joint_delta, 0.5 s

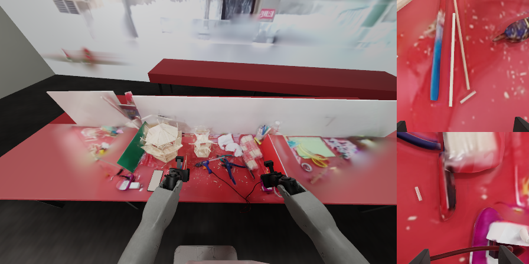R joints 16 -32 5 107 -27 -53 -7, 485 -349 158, 57 -3 -82, 15 -98 14, 46. L joints -9 15 -15 -108 32 54 -25, 511 164 168, 61 -6 -79, -8 -100 1, 69. Torso joints -132. Base. Camera 158 61 904, 68 0 -73, 0 -100 0

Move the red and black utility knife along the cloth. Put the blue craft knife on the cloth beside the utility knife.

R500500500500500500500501 L500500500500500500500501 B524500503
